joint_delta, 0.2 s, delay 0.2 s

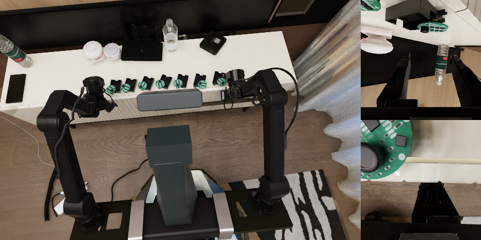R joints 6 118 -67 -9 -6 5, 444 -293 125, 39 0 -92, 1 -100 0, 0. L joints -7 110 -56 -39 37 145, 482 370 224, 63 51 -59, -68 73 -11, 54. Camera 33 -22 1073, 30 -1 -95, -9 -100 -1

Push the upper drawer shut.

R499501499485502500500 L498526475512520550501
